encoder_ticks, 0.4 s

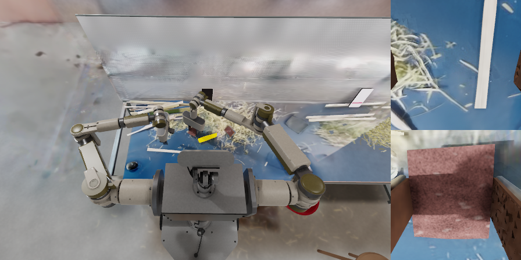R joints -15 107 -37 78 81 86, 495 47 34, 0 1 -100, -51 -86 -1, 50. L joints 8 56 -112 -82 88 17, 402 211 125, 1 -1 -100, -100 8 -1, 83. Camera -154 29 1248, 47 0 -88, 1 -100 0
1877,3264,1623,2931,2967,3025,50,2136,2682,777,1115,3049,2241,83

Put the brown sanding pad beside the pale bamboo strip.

1855,3296,1684,2920,2956,2982,44,2136,2682,777,1115,3049,2241,84
